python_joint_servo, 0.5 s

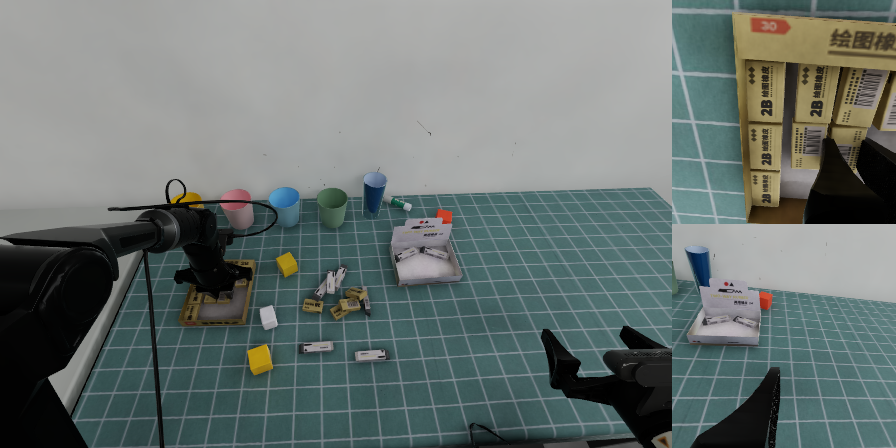R joints -5 1 0 -1 23 -7, 177 -318 177, 93 -10 -35, -5 -99 15, 100. L joints -5 112 -67 3 47 -9, 354 277 18, 1 1 -100, 3 -100 -1, 20. Camera 25 49 603, 66 -3 -75, -3 -100 1
right.servo_j([-0.083, 0.010, 0.008, -0.018, 0.395, -0.121])
right.gripper.move(0.100)
left.servo_j([-0.086, 1.959, -1.174, 0.049, 0.817, -0.164])
left.gripper.move(0.020)

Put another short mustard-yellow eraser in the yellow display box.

left.servo_j([-0.087, 1.961, -1.183, 0.065, 0.823, -0.165])
left.gripper.move(0.014)
